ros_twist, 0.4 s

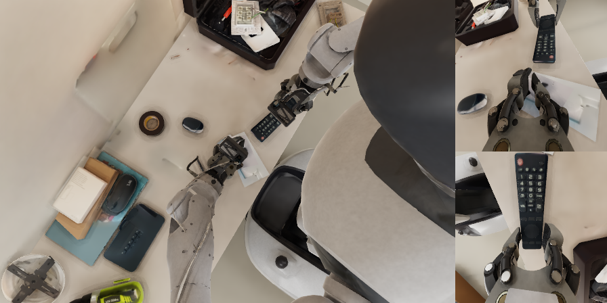R 207 -170 36, 10 36 -93, 96 -26 0, 44. L 269 -20 25, -3 -93 -36, -97 11 -21, 0. Camera 202 155 954, 9 -14 -99, -85 -52 0

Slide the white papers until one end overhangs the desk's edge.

right_twist: {linear: {x: 0.000, y: 0.000, z: 0.000}, angular: {x: 0.00, y: 0.00, z: 0.00}}
right_gripper: {position: 0.000}
left_twist: {linear: {x: -0.051, y: 0.014, z: 0.000}, angular: {x: -0.01, y: -0.01, z: 0.36}}
left_gripper: {position: 0.000}
